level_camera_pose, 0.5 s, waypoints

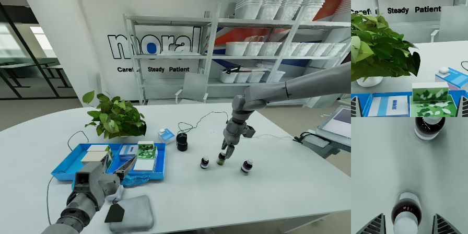R 312 544 428, 0 100 0, -9 0 -100, 59. L -243 426 304, -2 33 95, 100 3 1, 119. Base. Camera 657, 1 55 83, 100 -1 0
R578636357500600500491500400059 L439607326498533595600503501119 B500500500

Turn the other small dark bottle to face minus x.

R581630356499600500469500405060 L439606326498532595600503501119
